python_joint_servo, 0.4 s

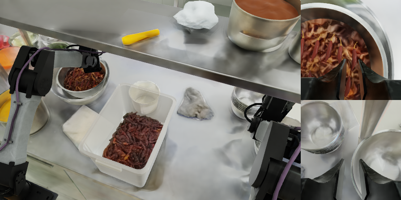R joints -4 121 71 21 15 10, 551 -380 182, 83 -32 -46, -38 -93 -4, 26. L joints 5 143 104 -7 -19 -19, 596 395 102, 63 38 -68, 52 -85 0, 21. Camera -61 -153 872, 58 23 -78, 37 -93 0
right.servo_j([-0.077, 2.111, 1.247, 0.373, 0.254, 0.182])
right.gripper.move(0.026)
left.servo_j([0.085, 2.504, 1.819, -0.118, -0.333, -0.334])
left.gripper.move(0.021)

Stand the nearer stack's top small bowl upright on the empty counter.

right.servo_j([-0.075, 2.164, 1.250, 0.365, 0.250, 0.185])
left.gripper.move(0.022)
